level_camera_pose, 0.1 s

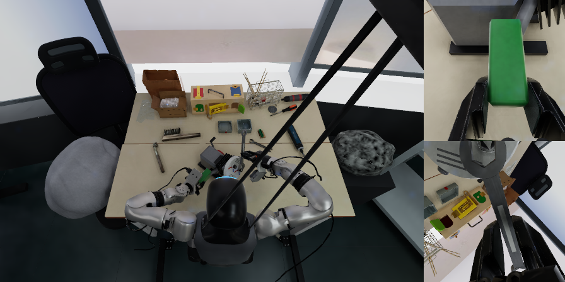R 129 830 452, -69 44 58, -73 -43 -54, 14. L -60 984 393, 50 63 60, 77 0 -64, 30. Camera 1061, -1 85 53, 100 1 0
R532707363431544558427457446014 L485746348550563560577500436030

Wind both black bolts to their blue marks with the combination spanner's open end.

R532707363431543558428457446000 L485746348550563560577500436000
